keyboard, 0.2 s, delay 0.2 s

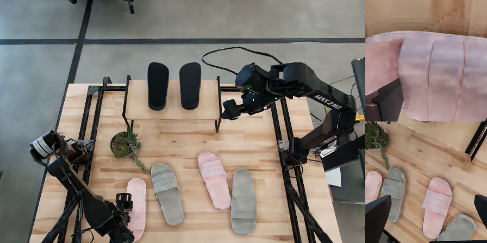R 167 705 359, -45 89 5, 82 39 42, 79. L -205 990 47, 16 99 -1, 2 1 100, 60. Camera 1047, 0 90 43, 100 0 0

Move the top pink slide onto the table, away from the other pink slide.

L> f2 z20
